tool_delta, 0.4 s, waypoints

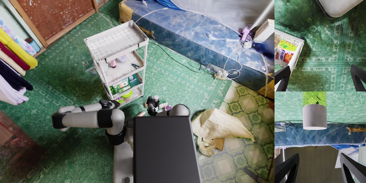R 169 1279 588, 39 46 80, -90 -1 44, 63. L -197 1136 406, -3 100 1, -55 -1 -83, 89. Camera 1494, 0 89 46, 100 0 0

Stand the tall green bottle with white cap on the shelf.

R513492506505500502501 L500500500
